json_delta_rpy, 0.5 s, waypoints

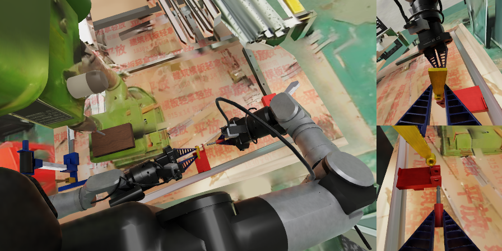R 222 -338 60, 6 76 -65, 100 -8 0, 16. L 198 -232 132, 12 -95 -28, -90 1 -43, 22. Camera 74 -247 843, 31 1 -95, -31 -94 -11

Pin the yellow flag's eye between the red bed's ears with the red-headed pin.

{"right": {"position": {"x": -0.8, "y": 4.0, "z": 0.6}, "rotation": {"roll": 0.2, "pitch": -0.2, "yaw": 2.4}, "grip": 0.00}, "left": {"position": {"x": 2.9, "y": -9.2, "z": -2.4}, "rotation": {"roll": 1.2, "pitch": -3.2, "yaw": -0.1}, "grip": 0.00}}
